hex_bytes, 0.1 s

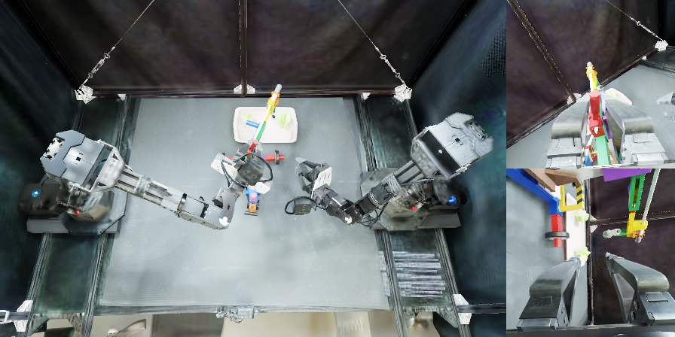R 149 853 403, -59 24 77, 0 -95 30, 28. L 15 719 398, 37 6 93, 87 32 -37, 11. Camera 974, 1 91 42, 100 -2 0

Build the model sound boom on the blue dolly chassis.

80080080080080080085F7FE7D88037FB7F6721FFF
